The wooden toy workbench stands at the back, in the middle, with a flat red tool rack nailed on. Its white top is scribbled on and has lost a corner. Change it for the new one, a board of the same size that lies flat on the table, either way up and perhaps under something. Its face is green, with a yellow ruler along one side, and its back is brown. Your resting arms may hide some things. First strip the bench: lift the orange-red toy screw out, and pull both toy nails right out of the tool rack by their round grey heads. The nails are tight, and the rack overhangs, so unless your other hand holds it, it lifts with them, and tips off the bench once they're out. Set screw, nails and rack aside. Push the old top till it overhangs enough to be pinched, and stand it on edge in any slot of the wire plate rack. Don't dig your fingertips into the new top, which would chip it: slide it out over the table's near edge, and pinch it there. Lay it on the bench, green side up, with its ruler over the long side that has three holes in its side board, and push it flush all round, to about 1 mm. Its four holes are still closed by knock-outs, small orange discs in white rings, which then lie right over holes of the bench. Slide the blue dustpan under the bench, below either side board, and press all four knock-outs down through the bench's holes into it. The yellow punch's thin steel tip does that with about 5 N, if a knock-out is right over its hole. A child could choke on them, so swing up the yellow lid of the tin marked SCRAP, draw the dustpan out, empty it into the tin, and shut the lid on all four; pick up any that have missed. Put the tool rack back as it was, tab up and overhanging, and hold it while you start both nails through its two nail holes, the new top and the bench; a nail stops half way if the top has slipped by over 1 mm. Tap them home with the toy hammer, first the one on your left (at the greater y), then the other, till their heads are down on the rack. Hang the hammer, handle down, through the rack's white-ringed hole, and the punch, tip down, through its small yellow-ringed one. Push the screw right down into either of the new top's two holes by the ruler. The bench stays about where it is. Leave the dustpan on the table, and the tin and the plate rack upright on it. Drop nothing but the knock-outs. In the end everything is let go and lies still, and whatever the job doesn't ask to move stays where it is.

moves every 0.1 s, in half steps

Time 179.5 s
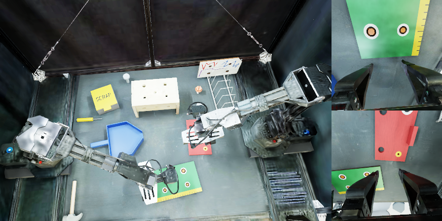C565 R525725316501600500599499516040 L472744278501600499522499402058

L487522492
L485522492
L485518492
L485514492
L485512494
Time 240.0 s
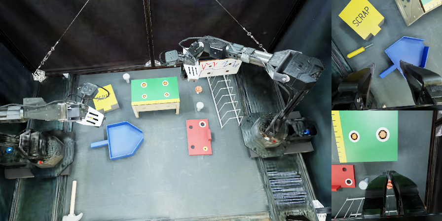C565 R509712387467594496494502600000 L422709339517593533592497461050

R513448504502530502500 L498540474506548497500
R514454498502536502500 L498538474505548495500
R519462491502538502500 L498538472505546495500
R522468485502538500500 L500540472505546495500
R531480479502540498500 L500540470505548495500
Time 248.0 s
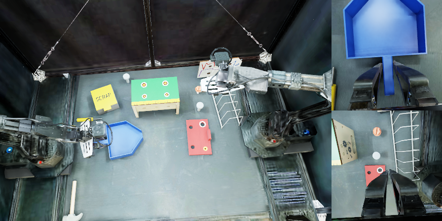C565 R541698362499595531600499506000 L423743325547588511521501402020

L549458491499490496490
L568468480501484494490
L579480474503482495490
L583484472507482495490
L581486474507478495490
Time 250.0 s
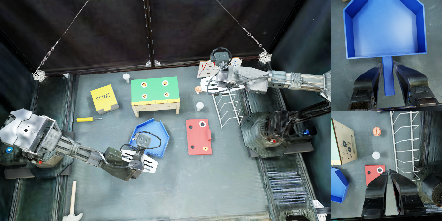C565 R541698362499595531600499506000 L469739309512587548595504470020

L566478513501454494490
L565476515501456494490
L548476513501470496490
L542476512501474496490
L540478508501476494490
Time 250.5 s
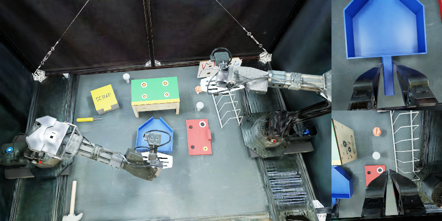C565 R541698362499595531600499506000 L478740310499587550600504495020

L540478510501476494490
L536476511501480494490
L526480510501486494490
L520484509501492494490
L515486508501494494490
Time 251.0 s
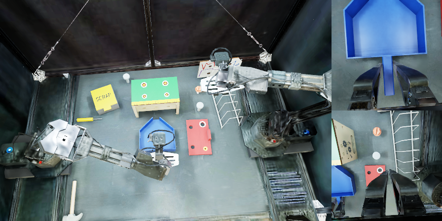C565 R541698362499595531600499506000 L482742310493587549600505505020

L513488508501496492490
L515488508503496492490
L514484510503498493490
L509482509
L507482509
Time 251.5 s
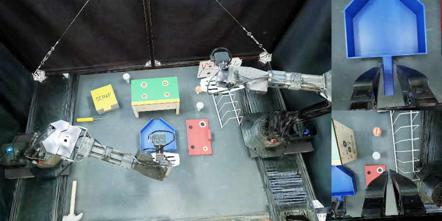C565 R541698362499595531600499506000 L483743311494587550600503507020

L507482507
L507482507
L507482507
L507482507
L507482507
L507482507
L507484507
L507484505
L507486503
L506488499
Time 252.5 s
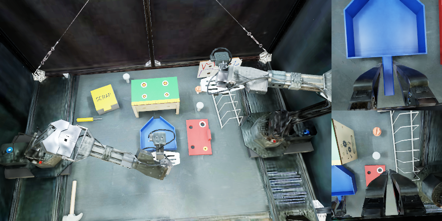C565 R541698362499595531600499506000 L483742312494586550600503507020

L504488497
L504490497
L504490497
L502490498
L502490500
L504490497
L504490497
L504490497
L504490497
L504490497
L504490497
L502490500
L502492500
L502494498
hold
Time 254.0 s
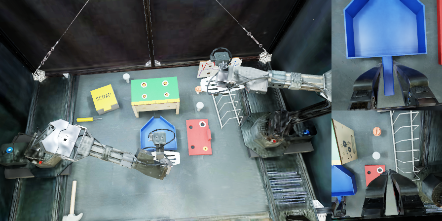C565 R541698362499595531600499506000 L484741312495586550600502507020

L502496498
L501502520
L498508541
L495510561
L490512572
L489510576
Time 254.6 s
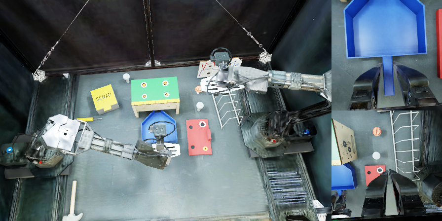C565 R541698362499595531600499506000 L484742321496586550600501507020

L488506572
L486506573
L486504573
L486504573
L486504573
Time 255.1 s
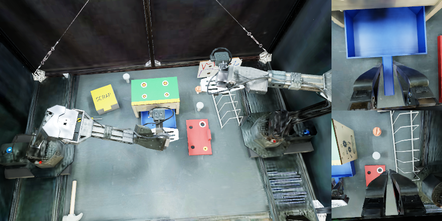C565 R541698362499595531600499506000 L483742337496586550600501507020

L486504573
L485506567
L488506546
L489506538
L490506532
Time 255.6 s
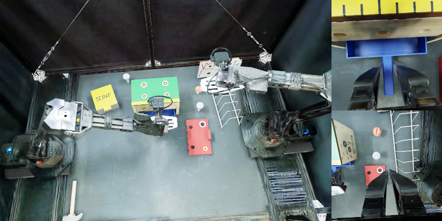C565 R541698362499595531600499506000 L483742349496586550600500508020

L490506528
L490506526
L491506522
L491506520
L492506517
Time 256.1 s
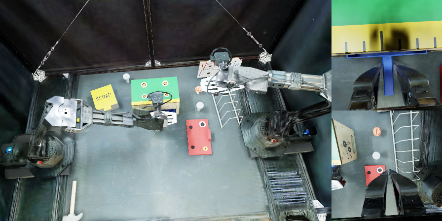C565 R541698362499595531600499506000 L482742354496586550600501507020

L492506513
L493512509
L493518507
L493518505
L490518503
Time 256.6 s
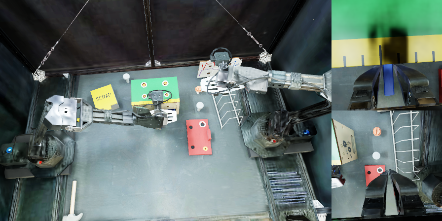C565 R541698362499595531600499506000 L482742356497586550600499507020

L488518502
L488520500
L490518501
L490518501
L488518500
L490518501
L490518501
L488518500
L488518500
L490518501
L490518501
L490518501
L490518501
L490518501
L490518501
L488518500
L490518501
L490518501
L492516499
L492516499
L492516499
L492516499
L492516499
L492516499
L492512499
L494510499
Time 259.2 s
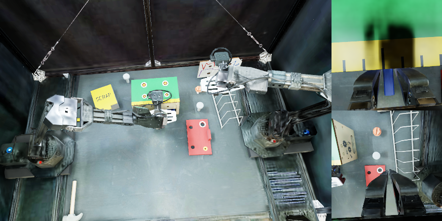C565 R541698362499595531600499506000 L482743356497586551600500507020

L494510499
L494510499498498502526
L494510499498498502526
L496510499498498502520
L495508497
L496506499
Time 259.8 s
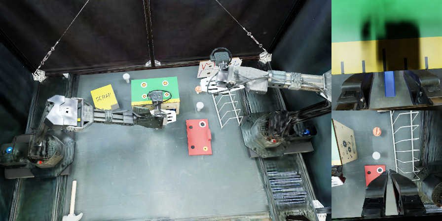C565 R541698362499595531600499506000 L481744356496586551600501507044

L497506496
L497506496
L497508496
L498504498
L498506498
L498504498
L499484478
L500462458
L503440439497504496500
L512422428497510490500
L492414432492522489500
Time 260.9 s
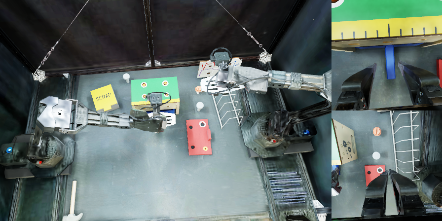C565 R541698362499595531600499506000 L480736349497587550600501505044

L467410442490532487500
L442416462486540490500
L424428481485542492500
L419450496485538496500
L419466510487530496500
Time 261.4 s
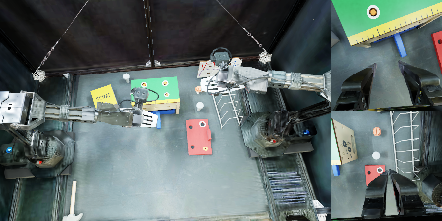C565 R541698362499595531600499506000 L466720344514591540597496474044

L429478512488524498500
L429486510490524497500
L427492511492526497500
L423494513492526497500
L421500513492526497500
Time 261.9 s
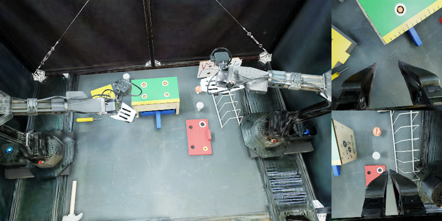C565 R541698362499595531600499506000 L449717348522593530588494454044

L423504511493524497500
L423508509493524497500
L448508503495516497500
L448510501497516494500
L439516499497524494500
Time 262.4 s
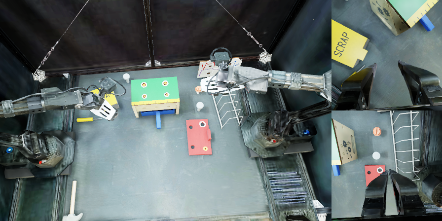C565 R541698362499595531600499506000 L433717350529592524578492438044

L428516504497526494500
L426518503499526492500
L425522499501530490500
L449518497501520490500
L457516496498520488500
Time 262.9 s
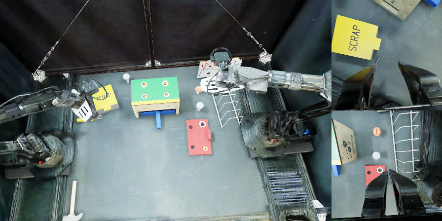C565 R541698362499595531600499506000 L417720351539590519560491420044

L459518496500530486500
L458518504504532483500
L463520509503532481500
L466522513503532481500
L464526517503530479500
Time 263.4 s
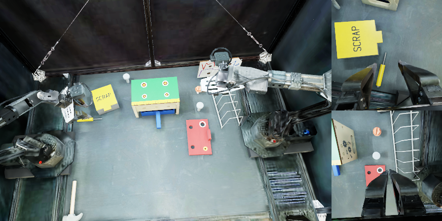C565 R541698362499595531600499506000 L408723353552585513533495406044

L460534516503526479500
L459536512503522479500
L464534505499516482500
L482520501496506486500
L489518494496504486500
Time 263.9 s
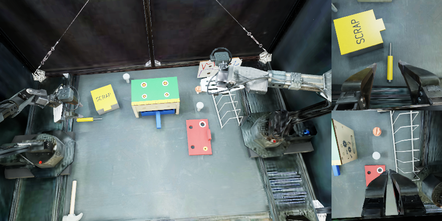C565 R541698362499595531600499506000 L398729357562578508512500401044

L492520489498506486500
L488520490496504486500
L492518489496502486500
L495514491496502488500
L495514493496502488500
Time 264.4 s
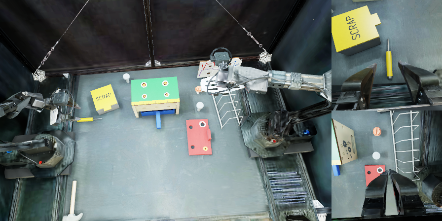C565 R541698362499595531600499506000 L395732355566575506506502400044

L497514492496502488500
L497514490494502489500
L501510492494500489500
L503506493495498491500
L505504495495498493500
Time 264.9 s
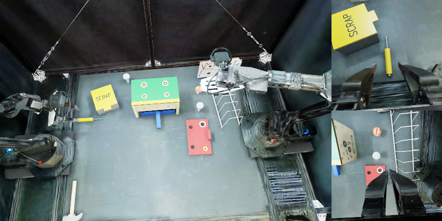C565 R541698362499595531600499506000 L393734355569572504503503400044

L507502495495498495500
L509502495495498495500
L510502497495496495500
L510502497495496495500
L510502497495496495500
L510502497495496495500
L508502497495498495500
L508502497495498495500
L508502499495496495500
L508502499495496495500
L508502499495496495500
L508502499495496495500
L508502499495496495500
L508502497495498497500
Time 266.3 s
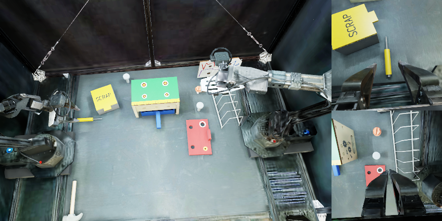C565 R541698362499595531600499506000 L393734354570571504504502400044

L506500497
L504500497
L504500497
L504500497
L504500497
L504500497
L504500497
L504500497
L504500497
L510520497
L514534498
L514538498
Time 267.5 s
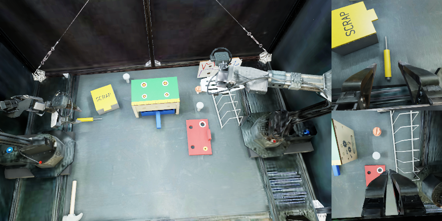C565 R541698362499595531600499506000 L395738354571571503505500400044

L510534501
L506528499
L504524499
L504520499
L504514497
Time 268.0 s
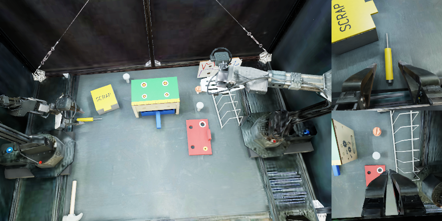C565 R541698362499595531600499506000 L396743355570571504505500400044

L503512495
L501514496
L502516498
L502512498
L501508496
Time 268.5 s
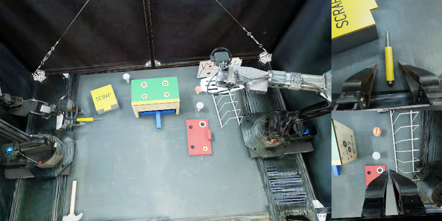C565 R541698362499595531600499506000 L396746355570571504506500400044

L501502496
L501502494
L501502496
L501500496
L501500496
L501500496
L501500496
L501500496
L501500496
L501500496
L501500496
L501500496
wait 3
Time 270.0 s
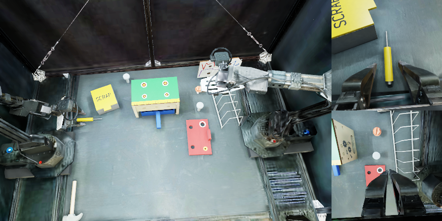C565 R541698362499595531600499506000 L396746354570571504505500400044

L498500500502500500460
L500500500500500500460
L500500500500500500470
L500500500500500500485
L498500502500498500485
L500500500500498500485
hold
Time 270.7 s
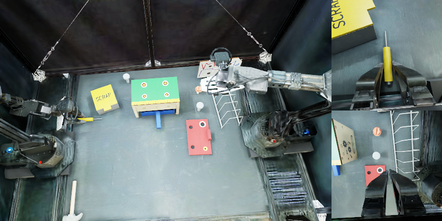C565 R541698362499595531600499506000 L396746354571571503505500400016

hold
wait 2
L498476502502502500490
L500452502
L505432503511512505490
L505424507522522511490
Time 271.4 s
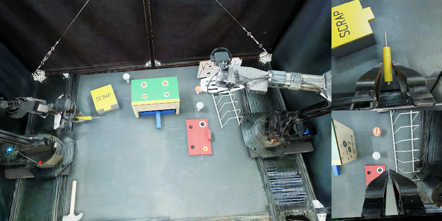C565 R541698362499595531600499506000 L397738353570572503501503400016

L514420514528528514490
L519420519530528514490
L525422523530530514490
L530420526530530514490
L538418529532530514490
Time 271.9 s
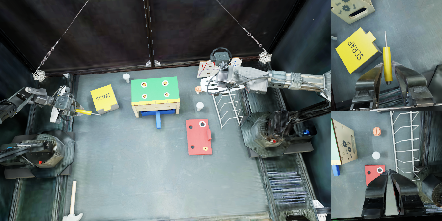C565 R541698362499595531600499506000 L401724354563577503480521404016

L543418530532530514490
L547418534534530513490
L550420535534530513490
L554420537534530513490
L558420538534528513490
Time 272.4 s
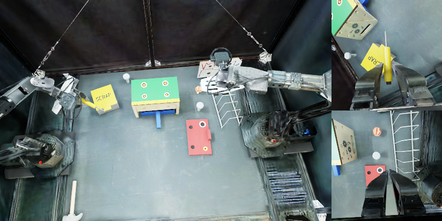C565 R541698362499595531600499506000 L412708358554584507451538421016

L560422538536528513490
L562424540536528511490
L564426539534528511490
L564426539534528511490
L566428539534530511490
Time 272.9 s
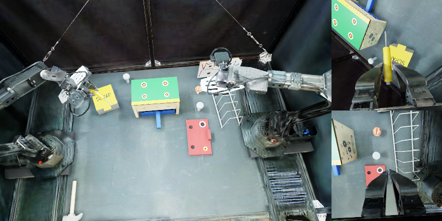C565 R541698362499595531600499506000 L424696363547587515430547446016

L568430537534530509490
L568434537534528509490
L568436537536528509490
L570438534536530509490
L570438534536530509490
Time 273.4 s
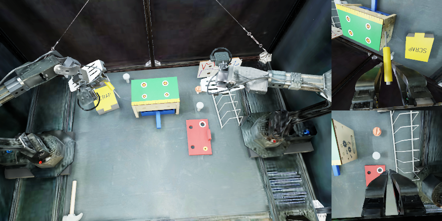C565 R541698362499595531600499506000 L435687368542588523416548473016

L570442534534530509490
L568444535534530509490
L568446535536528509490
L567450531536528509490
L567454529533530507490
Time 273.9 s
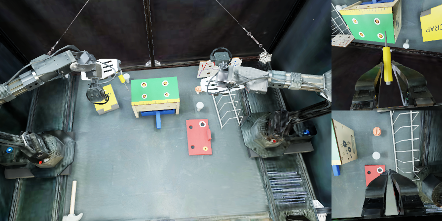C565 R541698362499595531600499506000 L449680374539586534408538509016

L565458531533530507490
L561462532535530507490
L561468528535530507490
L558474526535530507490
L556478524535530505490
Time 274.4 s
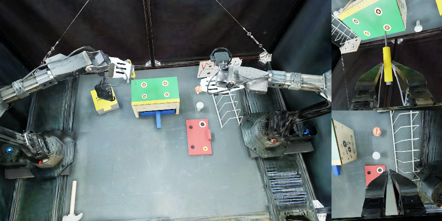C565 R541698362499595531600499506000 L460680378539581543411523539016

L552486523535530505490
L548496521533530507490
L537510517531528508490
L526520510527524506490
L520520509523520505490
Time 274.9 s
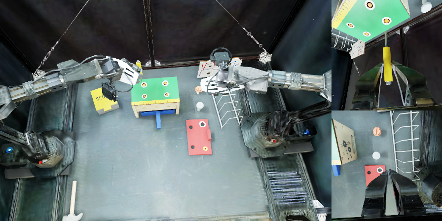C565 R541698362499595531600499506000 L467684381543575551420506560016

L515508508516514500490
L513504504510508499490
L511502505508506497490
L509502505506504497490
L508502503506502497490
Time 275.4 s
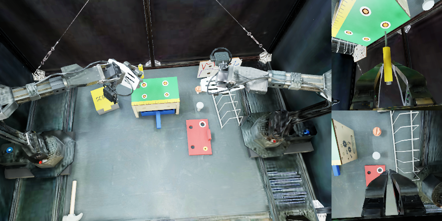C565 R541698362499595531600499506000 L467689382544573552423501564016

L507502505506502497490
L509500505505502495490
L508498503505502495490
L508490503503502495490
L508488503
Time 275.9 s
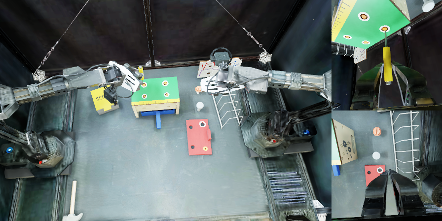C565 R541698362499595531600499506000 L467692382544573552424500565016

L509484505
L509484505
L509484505
L509484505
L509482505503500495490
L509482505503500495490
L507486503503500495490
L505490503503500495490
L505490503503500495490
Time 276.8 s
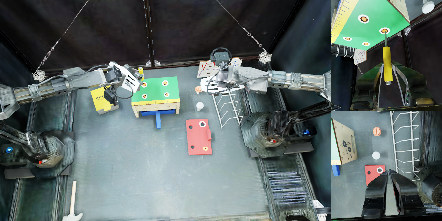C565 R541698362499595531600499506000 L467693381544573552424499565016

L507486503503500495490
L507482505503500493490
L507482503503500493490
L507482503503500493490
L508480503503500493490
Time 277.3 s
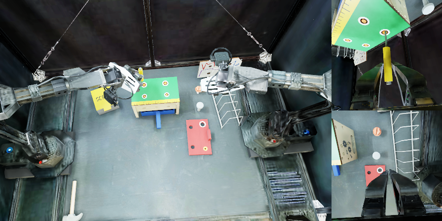C565 R541698362499595531600499506000 L467694381544573552424499565016

L509478505503500493490
L507478505503500493490
L509470507503500493490
L511464506503500495490
L516462512505500495490
L522458515505500493490
L520464513505500491490
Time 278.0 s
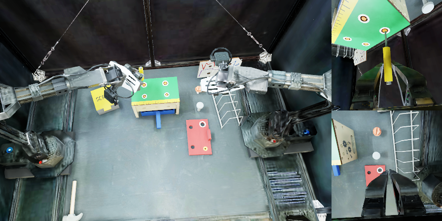C565 R541698362499595531600499506000 L467693382543574552424499565016

L516468510505500493490
L514468510505500493490
L513470508505500493490
L513468508505500491490
L515468508505502491490
L513468508505502491490
L513470508505500493490
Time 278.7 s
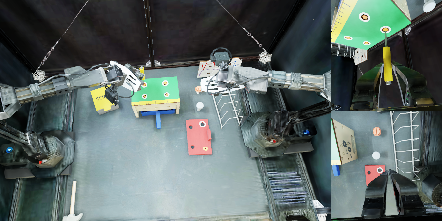C565 R541698362499595531600499506000 L468692382544574551424499566016

L513470508505500493490
L512470510505500493490
L512470510505500493490
L514468510505500491490
L511470508503500492490
L514470512505500493490
L516468516505500493490
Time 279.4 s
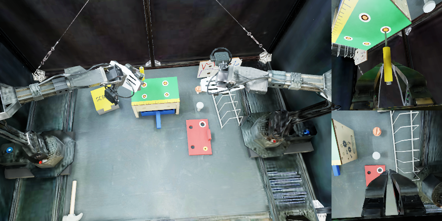C565 R541698362499595531600499506000 L468693382544574551425499566016

L516468516505498493490
L514470512505498491490
L512470512505500491490
L512470510505500491490
L510470511505500493490
